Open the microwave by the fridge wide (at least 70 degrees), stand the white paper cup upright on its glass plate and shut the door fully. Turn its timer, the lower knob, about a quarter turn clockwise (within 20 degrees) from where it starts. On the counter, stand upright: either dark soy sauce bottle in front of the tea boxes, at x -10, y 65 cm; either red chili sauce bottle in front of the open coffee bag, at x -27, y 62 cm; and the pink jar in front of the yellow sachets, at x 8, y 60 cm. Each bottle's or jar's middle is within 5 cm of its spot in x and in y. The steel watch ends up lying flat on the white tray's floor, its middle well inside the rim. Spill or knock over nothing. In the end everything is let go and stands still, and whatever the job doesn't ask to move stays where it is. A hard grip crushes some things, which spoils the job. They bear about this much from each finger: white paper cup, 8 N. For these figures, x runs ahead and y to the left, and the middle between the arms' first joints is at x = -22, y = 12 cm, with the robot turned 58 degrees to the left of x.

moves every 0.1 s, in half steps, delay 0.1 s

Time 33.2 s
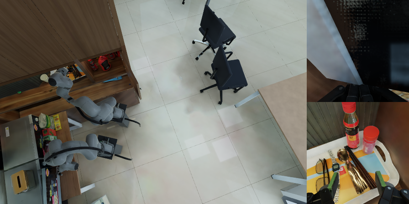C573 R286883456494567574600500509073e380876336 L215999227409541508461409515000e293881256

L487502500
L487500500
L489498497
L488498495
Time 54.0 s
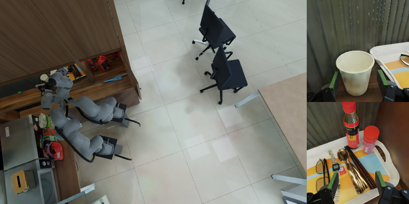C573 R286883456494567574600500509073e380876336 L214914441472512595596500528074e310878304

L482502529
L487500517
L490498509
L493496504
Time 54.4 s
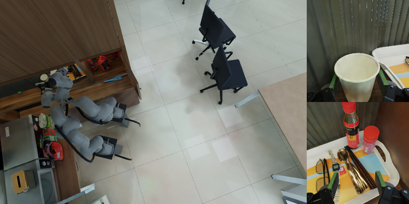C573 R286883456494567574600500509073e380876336 L212915445472512595596500528074e307881307

L496496501498500501494
L496498501498500501494
L498500501497500499495
hold
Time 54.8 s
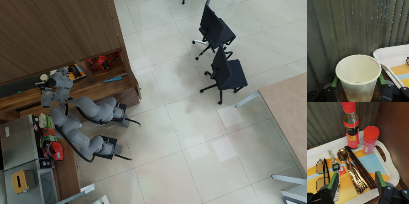C573 R286883456494567574600500509073e380876336 L211915445471512595596501529068e307881308

hold
hold
hold
hold
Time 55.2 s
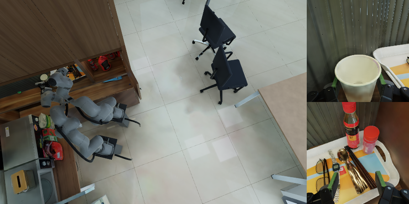C573 R286883456494567574600500509073e380876336 L211915445471513595596500529068e307881308

hold
hold
L503490501
L503480501
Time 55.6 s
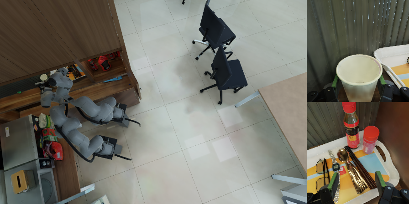C573 R286883456494567574600500509073e380876336 L211915445471513595596500529068e307881308

L502472499
L502470499
L503462495
L503452491
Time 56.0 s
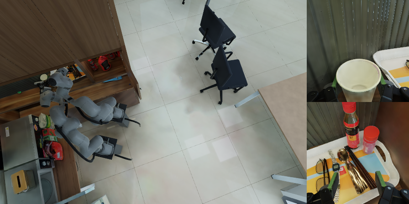C573 R286883456494567574600500509073e380876336 L211912446472513595596500528068e307881307

L511450461
L520452433
L521468434
L535480419
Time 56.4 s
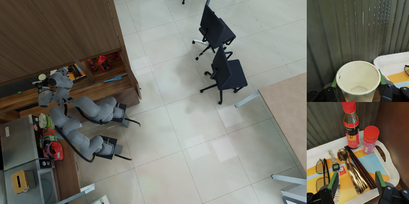C573 R286883456494567574600500509073e380876336 L210905442471512595596500530068e309879305

L545486410
L553488397
L548488409
L550488402
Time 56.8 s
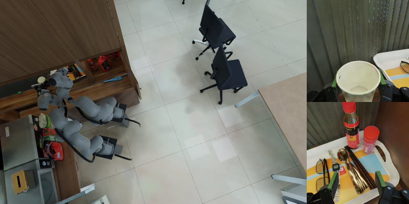C573 R286883456494567574600500509073e380876336 L213903432470514594595501530068e314873298

L551488397
L554486388
L549488404
L550486400
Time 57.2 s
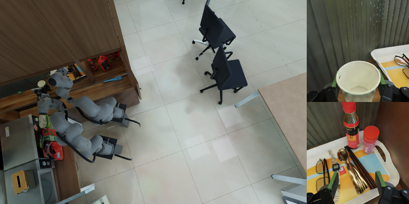C573 R286883456494567574600500509073e380876336 L217901420470514594595502530068e322868291

L553488397506504498500
L554488392506504498500
L549488404506504498500
L547488411
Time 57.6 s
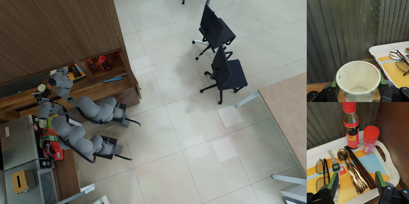C573 R286883456494567574600500509073e380876336 L220899409471514595596502529068e329865284

L544490421
L542494428
L538496435
L535496445
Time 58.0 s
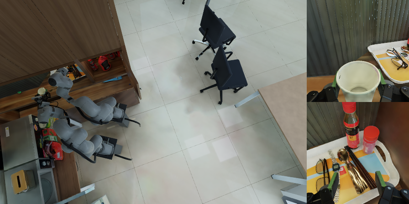C573 R286883456494567574600500509073e380876336 L223898401470513595595501530068e335864279

L533496452
L530496457
L527498460
L527498460
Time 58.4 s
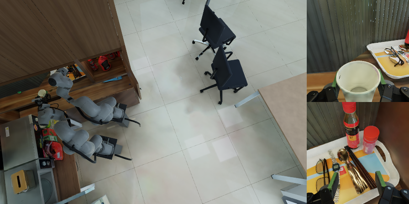C573 R286883456494567574600500509073e380876336 L225897397471513595596501530068e338863276

L525498460
L524496465
L522496470
L522498476
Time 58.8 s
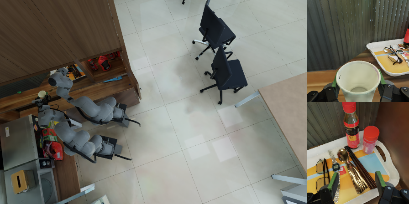C573 R286883456494567574600500509073e380876336 L226897395471513595596501530068e340863275

L519498479
L517500482
L515498482
L513498487
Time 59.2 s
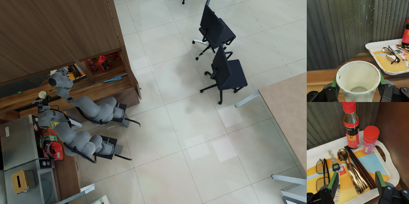C573 R286883456494567574600500509073e380876336 L227897393472512595596500528068e342863273

L508498493
L504498499
hold
L497500505
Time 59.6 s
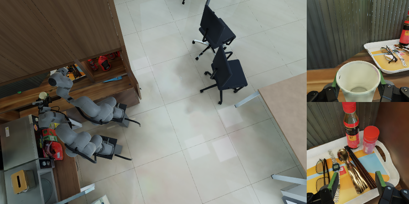C573 R286883456494567574600500509073e380876336 L229896391472512595596500528068e343863272

L496502506
L496502506
L496502506
L496502506
L496502506
L496502506
L495500504
L497498503
L496496501
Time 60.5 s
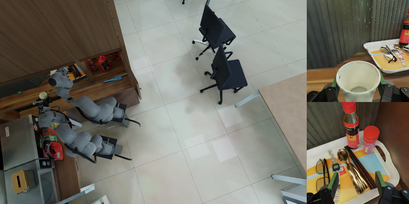C573 R286883456494567574600500509073e380876336 L229897392473512595596500528068e343863272

L496496501
L496496501
hold
hold
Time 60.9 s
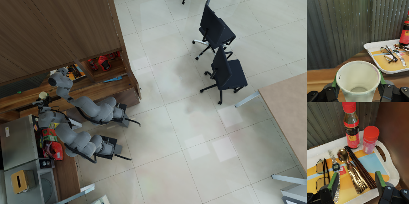C573 R286883456494567574600500509073e380876336 L228897392473512595596500528068e343863272

hold
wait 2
L484506478498496501500e503500497
L441518416495486504500e505500488
L385538318491472505500e510500478
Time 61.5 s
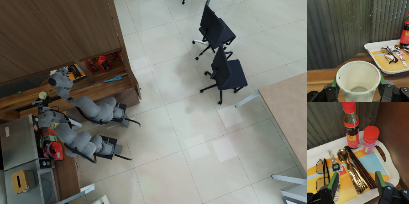C573 R286883456494567574600500509073e380876336 L226897390471512595596500529068e342863272

L341564202488458508500e518500465
L382556250490466507500e522500470
L404568182490462507500e538502461
L463546287493478504500e540502468
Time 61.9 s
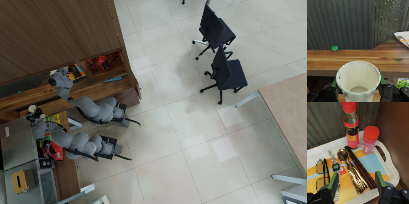C573 R286883456494567574600500509073e380876336 L203904355453516587588504547068e342863269

L474566195491466505500e555504461
L501546281495478504500e550504471
L522572182495464504500e566506464
L535552276497476503500e559506475
